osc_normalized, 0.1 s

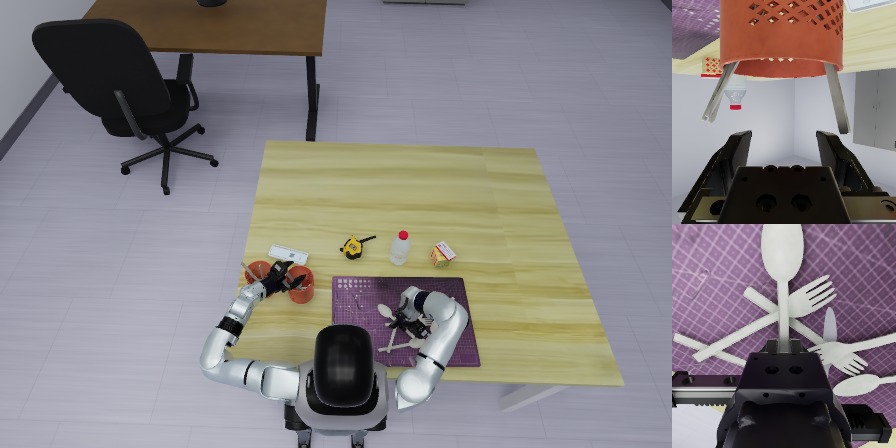R 247 -173 21, -3 -6 -100, 72 -70 2, 9. L 346 171 162, 71 -63 -31, 67 75 -1, 55. Camera -184 20 1184, 57 4 -82, 9 -100 1

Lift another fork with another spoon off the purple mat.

[-0.001, 0.001, 0.007, 0.000, 0.000, 0.000, 1.00, -0.001, 0.003, 0.006, 0.000, 0.000, 0.000, -0.40]
